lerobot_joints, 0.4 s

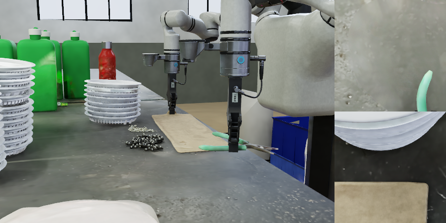R joints 24 66 -102 -101 -106 -99 215, 274 -346 17, 1 -1 -100, -7 -100 1, 9. L joints -44 -68 107 98 100 105 -206, 301 269 58, -1 0 -100, -34 -94 1, 16. Camera 590 927 253, -23 -96 -18, -97 23 0
{"right_j1.pos": 23.7, "right_j2.pos": 66.4, "right_j3.pos": -101.9, "right_j4.pos": -100.6, "right_j5.pos": -106.3, "right_j6.pos": -98.6, "right_j7.pos": 214.8, "right_grip.pos": 15, "left_j1.pos": -44.1, "left_j2.pos": -68.1, "left_j3.pos": 107.4, "left_j4.pos": 98.5, "left_j5.pos": 100.2, "left_j6.pos": 104.8, "left_j7.pos": -206.5, "left_grip.pos": 26}

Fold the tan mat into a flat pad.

{"right_j1.pos": 26.4, "right_j2.pos": 61.3, "right_j3.pos": -96.3, "right_j4.pos": -100.8, "right_j5.pos": -98.4, "right_j6.pos": -104.0, "right_j7.pos": 215.4, "right_grip.pos": 0, "left_j1.pos": -44.1, "left_j2.pos": -68.1, "left_j3.pos": 107.4, "left_j4.pos": 98.5, "left_j5.pos": 100.2, "left_j6.pos": 104.8, "left_j7.pos": -206.5, "left_grip.pos": 0}
